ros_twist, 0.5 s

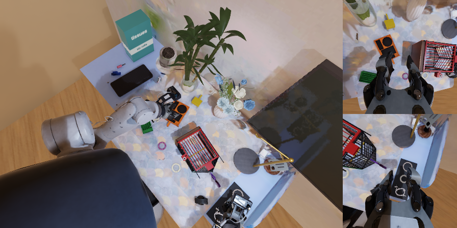R 456 -213 169, 63 39 -67, 59 -80 9, 35. L 383 280 213, 66 2 -75, 19 -97 15, 35. Camera 230 -11 1020, 15 33 -93, 91 -41 0

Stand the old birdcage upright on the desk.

right_twist: {linear: {x: -0.004, y: 0.019, z: -0.022}, angular: {x: -0.09, y: 0.08, z: 0.37}}
right_gripper: {position: 0.034}
left_twist: {linear: {x: -0.050, y: 0.018, z: -0.113}, angular: {x: 0.06, y: 0.10, z: 0.30}}
left_gripper: {position: 0.034}
